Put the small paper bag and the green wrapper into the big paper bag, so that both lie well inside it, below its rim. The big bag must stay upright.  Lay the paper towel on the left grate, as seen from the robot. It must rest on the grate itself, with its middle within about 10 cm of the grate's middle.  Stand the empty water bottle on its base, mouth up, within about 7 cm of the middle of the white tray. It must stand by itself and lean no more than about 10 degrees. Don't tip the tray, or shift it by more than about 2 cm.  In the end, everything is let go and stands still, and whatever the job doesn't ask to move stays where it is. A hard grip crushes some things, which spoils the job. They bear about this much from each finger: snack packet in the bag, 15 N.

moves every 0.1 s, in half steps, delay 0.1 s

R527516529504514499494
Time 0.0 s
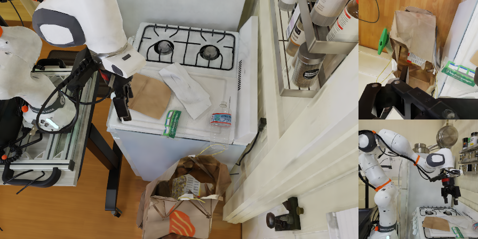C563 R463660341507597476493524597087e344573382

R554532559507530499494
R588550593510546497487
R614562614513556497492
R627570623516560497485
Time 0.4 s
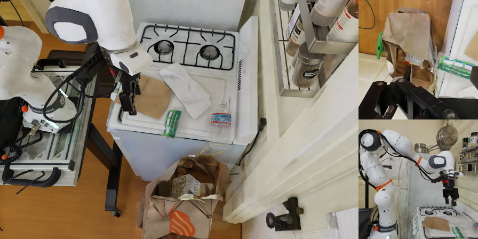C563 R469664349505597478508522597076e350572382

R633574624516564497492
R636572621517566496485
R636572621519566497493
R636570621519566497486
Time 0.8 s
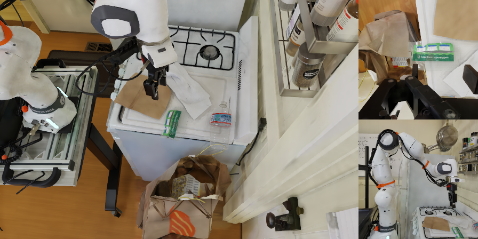C563 R485674367502599484537514592059e371570382

R634570623519566497493
R634570625517568496484
R634572625517568496489
R626568619516564497486
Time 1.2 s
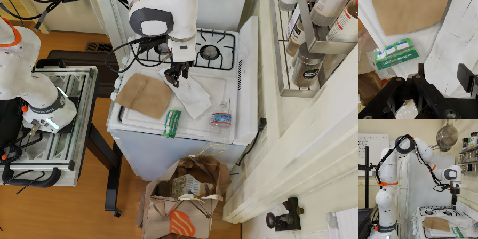C563 R503685385500600492565506575045e392573381

R617564611517558499493
R584544576513540500494
R554524543508526501500
R531508518504514499500
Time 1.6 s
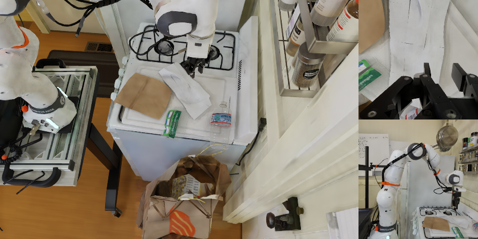C563 R517694400500600498582502557034e408579382

R516496507504510499500
R508494506504506499500
R505494506
R501498504
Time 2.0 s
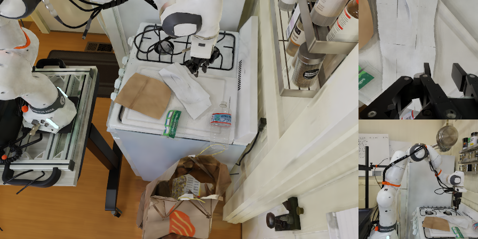C563 R520694401500600499584500554034e411581382

hold
hold
hold
hold
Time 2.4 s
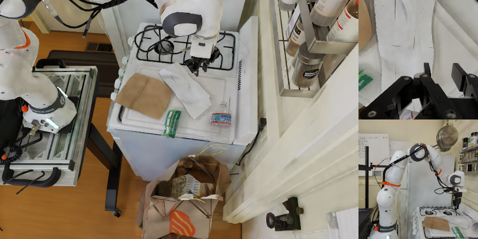C563 R520694402500600500585500553034e411581382

R489520509498498501500
R481538521498494501500
R478568526498494501500
R479592525499494498500
R487600516
R491600505
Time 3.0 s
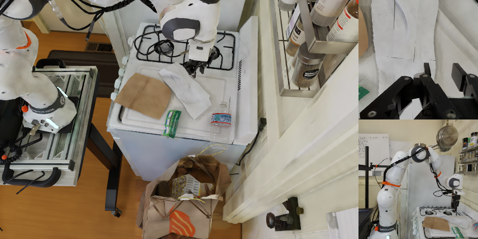C563 R517703405499600501584501555034e414583383

R496576498
R500554494495496497500
R502536493495496497500
R500528494493496495500
